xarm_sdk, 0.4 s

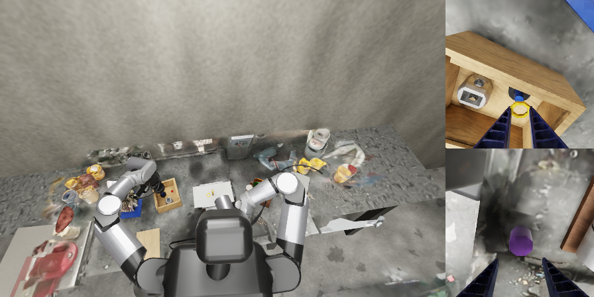R 222 -61 68, 0 0 -100, 92 40 0, 53. L 470 322 69, 1 -2 -100, 71 71 0, 23. Camera -106 -21 1155, 62 -2 -78, -5 -100 -1
right.set_servo_cartesian([221.7, -61.1, 67.7, -179.7, 0.2, 113.4])
right.set_gripper_position(435)
left.set_servo_cartesian([469.6, 322.1, 69.3, -179.8, 1.3, 135.0])
left.set_gripper_position(186)

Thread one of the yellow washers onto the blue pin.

right.set_servo_cartesian([221.5, -60.8, 67.6, -179.7, 0.1, 113.3])
right.set_gripper_position(443)
left.set_servo_cartesian([468.3, 322.8, 58.6, -179.7, 1.1, 135.2])
left.set_gripper_position(135)
